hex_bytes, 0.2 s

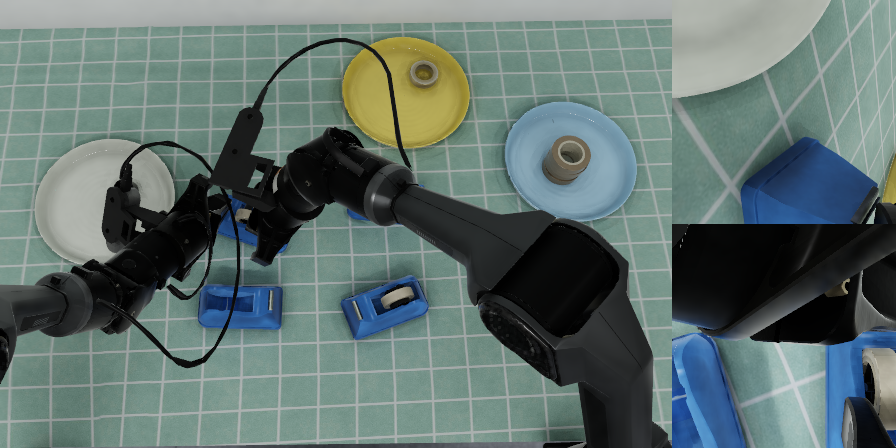R -73 790 308, -43 89 14, 32 1 95, 22. L -126 796 328, 37 60 71, 29 -80 53, 0. Camera 858, 3 93 36, 100 -3 0

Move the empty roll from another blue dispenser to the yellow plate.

8007FB83B7F57FD80BC707FA7B882E8017FB7F5FFF
